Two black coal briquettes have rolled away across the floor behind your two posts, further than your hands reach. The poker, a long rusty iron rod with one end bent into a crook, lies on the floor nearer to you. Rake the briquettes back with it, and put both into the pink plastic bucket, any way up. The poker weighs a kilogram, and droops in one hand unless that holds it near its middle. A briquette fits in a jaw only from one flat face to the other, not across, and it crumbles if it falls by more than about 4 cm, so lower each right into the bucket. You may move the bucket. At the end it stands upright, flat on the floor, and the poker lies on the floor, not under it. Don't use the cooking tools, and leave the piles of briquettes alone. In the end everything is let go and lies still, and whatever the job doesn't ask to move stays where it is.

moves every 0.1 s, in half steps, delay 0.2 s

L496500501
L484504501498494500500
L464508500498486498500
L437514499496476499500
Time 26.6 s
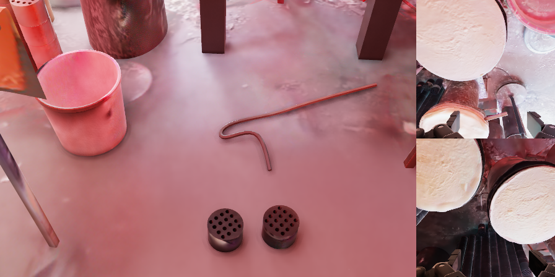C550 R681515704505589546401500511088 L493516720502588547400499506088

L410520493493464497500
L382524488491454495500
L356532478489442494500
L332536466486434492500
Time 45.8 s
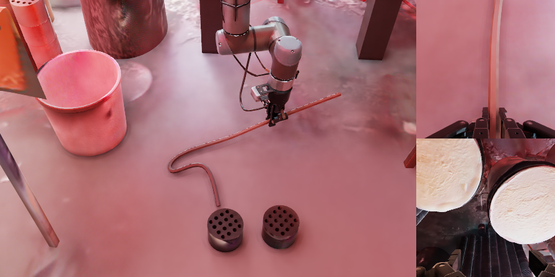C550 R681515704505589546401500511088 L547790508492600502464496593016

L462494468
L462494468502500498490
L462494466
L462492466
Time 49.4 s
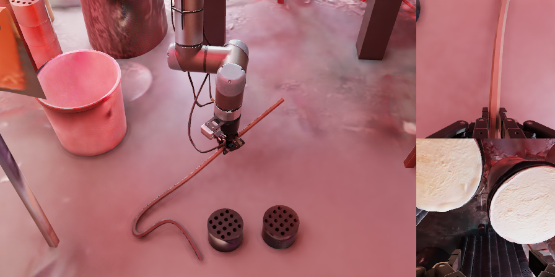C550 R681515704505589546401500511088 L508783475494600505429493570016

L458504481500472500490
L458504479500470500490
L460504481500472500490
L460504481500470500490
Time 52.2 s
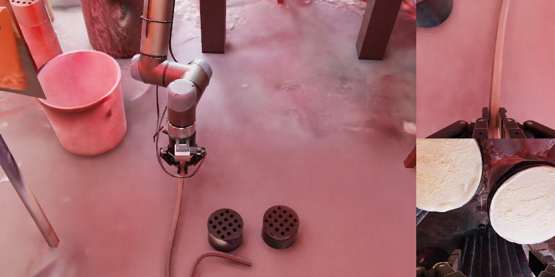C550 R681515704505589546401500511088 L477788459495600495400495498016

L502542532489498494490
L505538538491498495490
L505536542491500495490
L506534546491500495490
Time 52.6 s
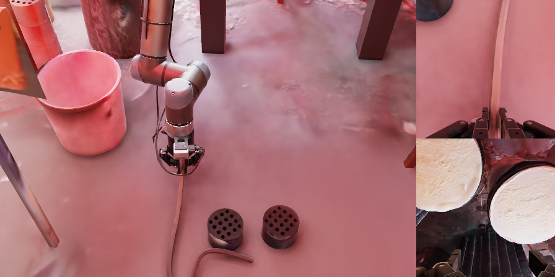C550 R681515704505589546401500511088 L477792462497599489400497496016

L506534546493500495490
L507528550495500497490
L507522554
L510516557
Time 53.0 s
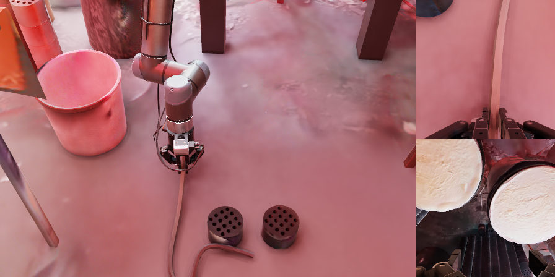C550 R681515704505589546401500511088 L477795465499599485400499497016

L510512559
L507506554
L507504552500502500490
L505504552
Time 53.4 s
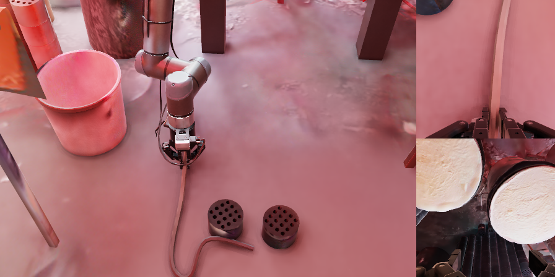C550 R681515704505589546401500511088 L478797471500599484400499497016

L505504554
L505504554
L505504554
L507504554
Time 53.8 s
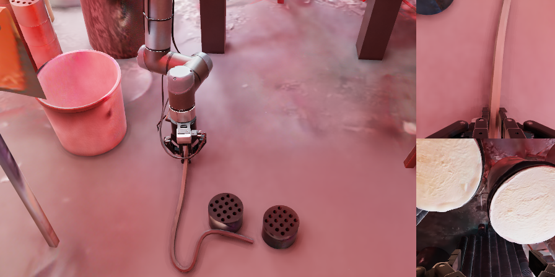C550 R681515704505589546401500511088 L479798477500599484400499497016

L507504554
L507504554
L507504554
L507504554
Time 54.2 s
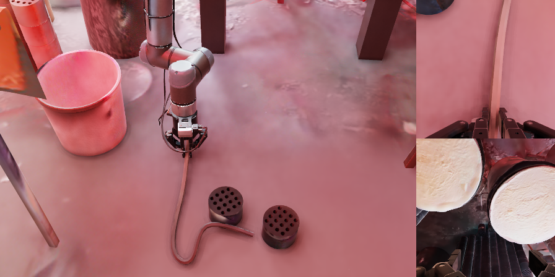C550 R681515704505589546401500511088 L480798483500599484400499498016

L507502554
L507502554
L507502554
L505504554
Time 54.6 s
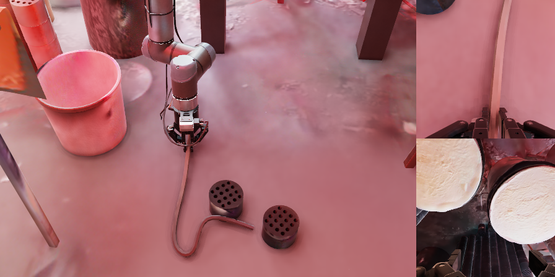C550 R681515704505589546401500511088 L481798489500599484400499498016

L505504552500502500490
L507504554
L507504554
L508504556
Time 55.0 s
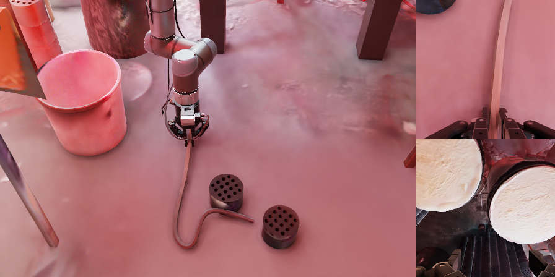C550 R681515704505589546401500511088 L481798494500599484400499498016

L508504556
L508504556
L508504556
L508504556
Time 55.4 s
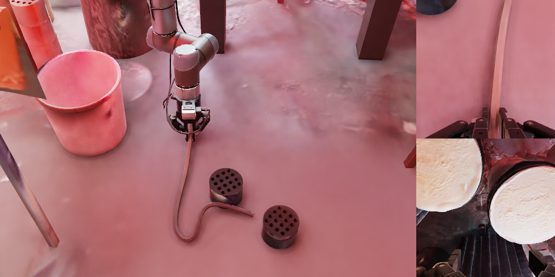C550 R681515704505589546401500511088 L482798500500599483400499498016

L510506557
L510506559
L510506559
L510506559
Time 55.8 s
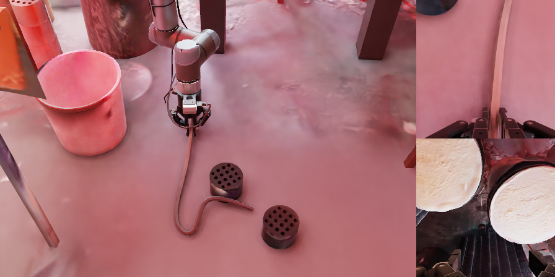C550 R681515704505589546401500511088 L483797506499599483400499498016

L510506557
L510506555
L509506553502502500490
L509506549
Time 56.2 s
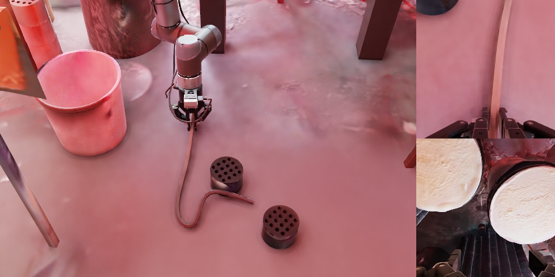C550 R681515704505589546401500511088 L483797512499599483400499498016

L508506545
L507506539
L508506537
L508506535
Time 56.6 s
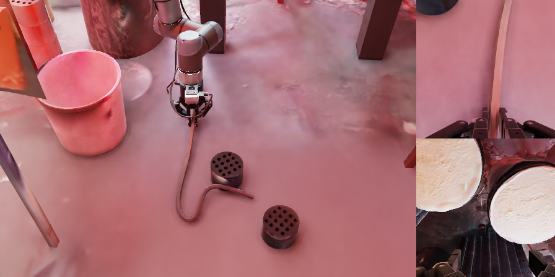C550 R681515704505589546401500511088 L484798516499599483400499499016

L508506533
L507506531
L507506529
L507506527
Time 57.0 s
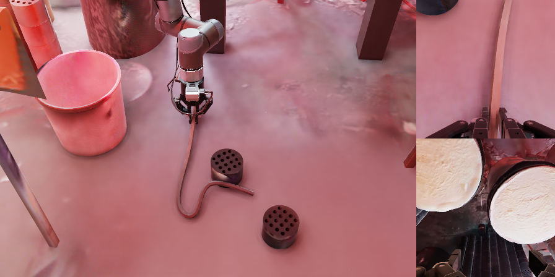C550 R681515704505589546401500511088 L484798519499599483400499499016

L507506527
L506506525
L506506525
L506506523
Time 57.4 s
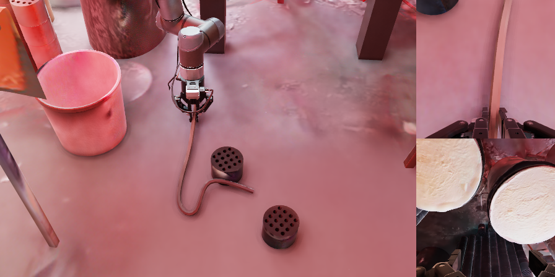C550 R681515704505589546401500511088 L485798521499599483400499499016

L506506521
L506506521
L505504519
L505504519
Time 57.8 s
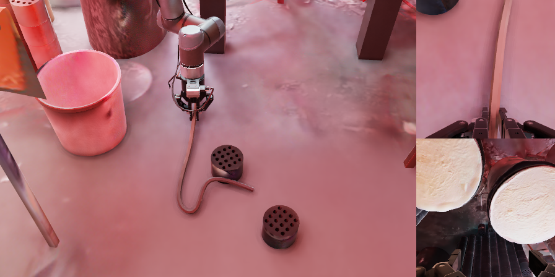C550 R681515704505589546401500511088 L485798522499599483400499499016

L505504519
L505506519
L505506519
L505506519
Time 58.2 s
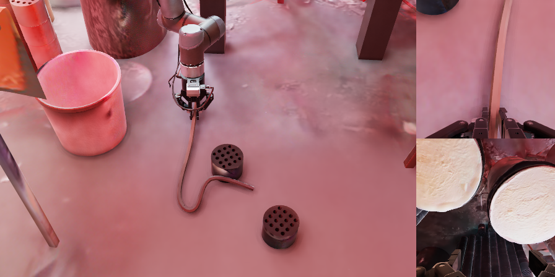C550 R681515704505589546401500511088 L485798523499599483400499499016

L505506519
L505506519
L505506517
L507504515
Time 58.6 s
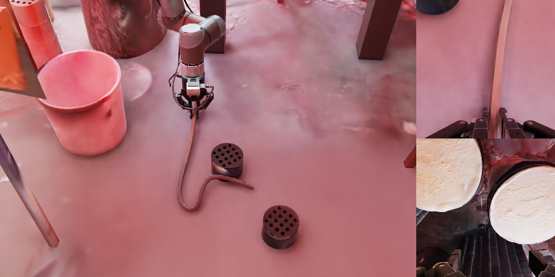C550 R681515704505589546401500511088 L485798524499599483400499499016

L506504513
L506504513
L506504511
L504506511
